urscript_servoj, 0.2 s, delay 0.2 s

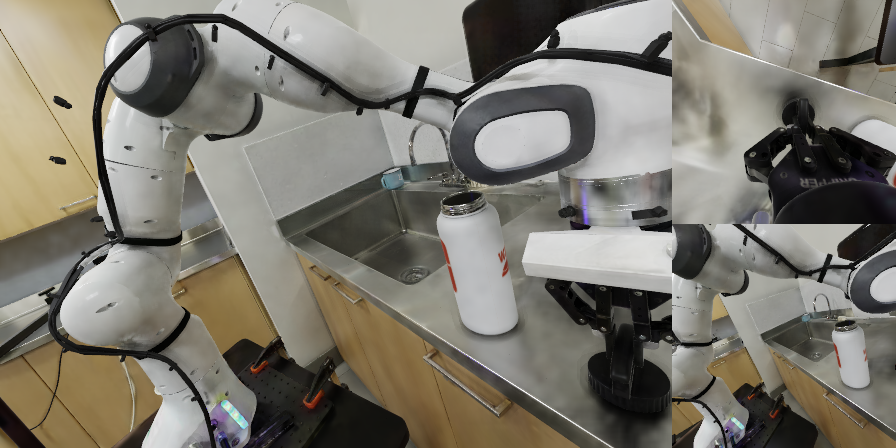R joints -33 32 -35 -102 21 127 -72, 280 -581 308, -3 1 -100, 11 99 1, 18. Camera -73 -581 641, 66 69 -29, 61 -72 -34
servoj([-0.5816, 0.5587, -0.6046, -1.7850, 0.3703, 2.2229, -1.2577])
rq_move(203)

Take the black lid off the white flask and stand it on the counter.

servoj([-0.5956, 0.5503, -0.5920, -1.8058, 0.4028, 2.2603, -1.2872])
rq_move(139)
